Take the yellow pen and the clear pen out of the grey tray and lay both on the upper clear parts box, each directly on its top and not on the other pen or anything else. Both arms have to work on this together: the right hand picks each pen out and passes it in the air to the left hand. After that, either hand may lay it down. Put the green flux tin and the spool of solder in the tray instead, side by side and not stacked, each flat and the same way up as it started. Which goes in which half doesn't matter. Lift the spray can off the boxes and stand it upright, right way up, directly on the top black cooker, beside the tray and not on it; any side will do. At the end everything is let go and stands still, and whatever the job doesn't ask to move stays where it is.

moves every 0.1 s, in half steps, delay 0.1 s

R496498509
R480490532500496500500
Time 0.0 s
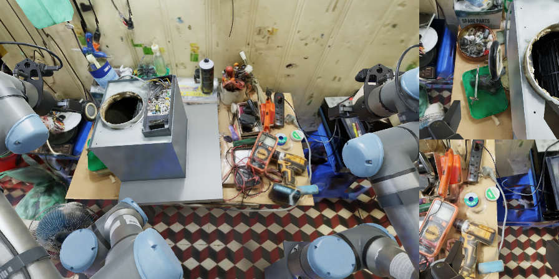C556 R605654368502589545600499496088 L385649374500587549600500500087

R456478570502490502500
R429468609504482501500
R405468642504478501500
R380472668504476501500
R357484688507472503500
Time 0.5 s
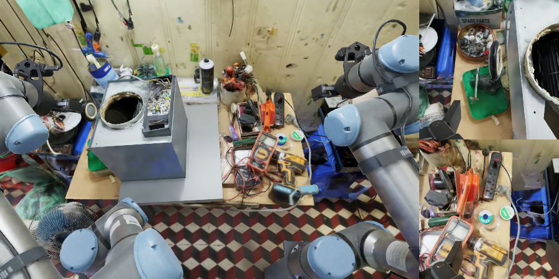C556 R592649389497588547600500507088 L385649374500587549600500500087

R335500701507470503500
R318522706507468503500
R303542703506468501500
R295566692509468502500
R292584677509468502500
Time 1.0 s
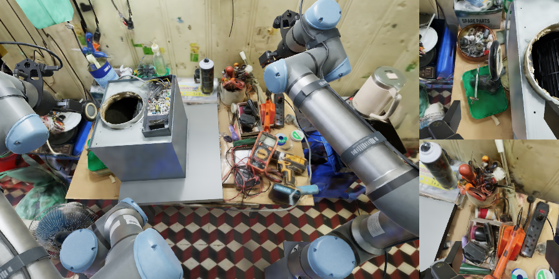C556 R553652434484586549595501530088 L385649374500587549600500500087

R300598655507470503500
R313604630506472501500
R333604604506476501500
R361594580506480501500
R395574557504486501500
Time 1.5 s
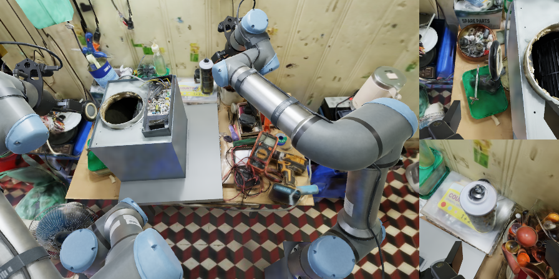C556 R510674465472583549586500550088 L385649374500587549600500500087

R437548532502492502500
R470522514
R493506503
hold
hold
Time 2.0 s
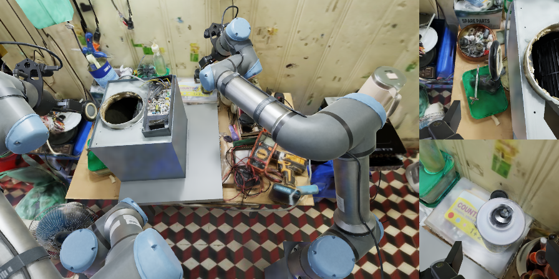C556 R499682471469582549584500554088 L385649374500587549600500500087

hold
R495510505
R492520512
R491526516
R491526516
R491526516
R491526516
R491524516
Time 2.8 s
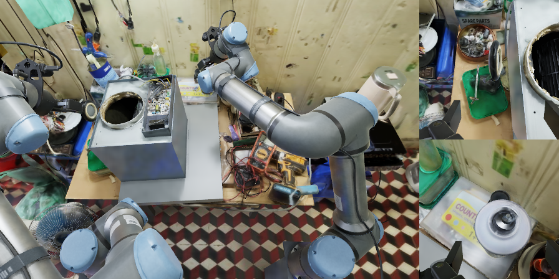C556 R497688474469582548584500555088 L385649374500587549600500500087

R491526516
R491526518
R491526518
R491524518
R491524516
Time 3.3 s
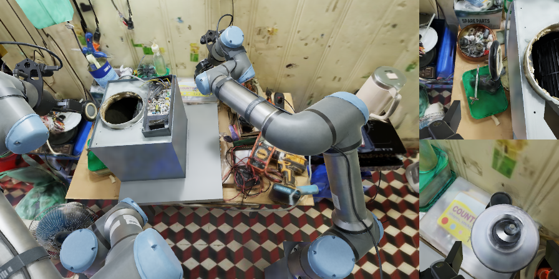C556 R495694477469582548584500555088 L385649374500587549600500500087

R494516511
R497510507
R499506504
R499506504
R499504504
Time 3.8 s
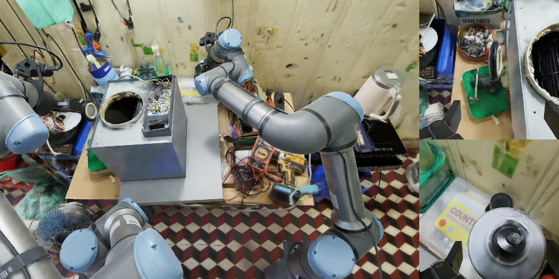C556 R494697479469582548584500555088 L385649374500587549600500500087

R500500502500500500486
R500500502500500500486
R500500502500500500460
R500500502500500500460
R500488500500500500460
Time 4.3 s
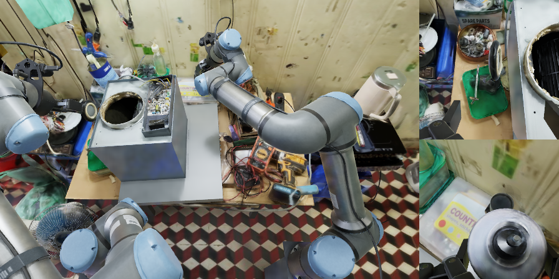C556 R494697480469582548584500555071 L385649374500587549600500500087

R502476500500500500460
R500466500500500500460
R500458502500500500460
R500458502
R500458502
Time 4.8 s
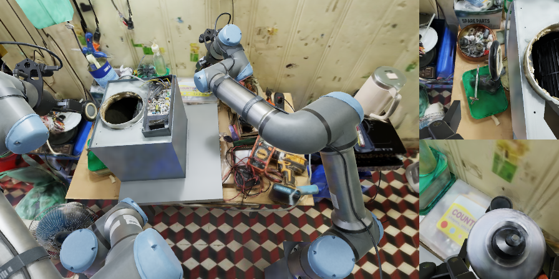C556 R494693480469582548584500555070 L385649374500587549600500500087

R502472500
R502486500
R502496500
R500496502
R500496502
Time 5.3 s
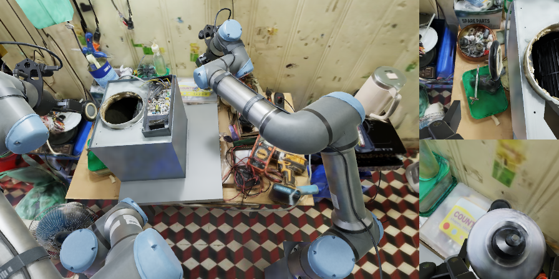C556 R494689480469582548584500555070 L385649374500587549600500500087

R500496502
R500496500
R500496500
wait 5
R500480490
R500438459
R504382414
R510338372
R523320345
R535324332
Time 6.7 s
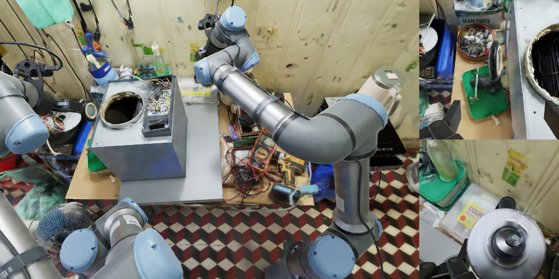C556 R495667463469582548584500555070 L385649374500587549600500500087

R544348339
R543384363
R532430410
R514470459
R502494491
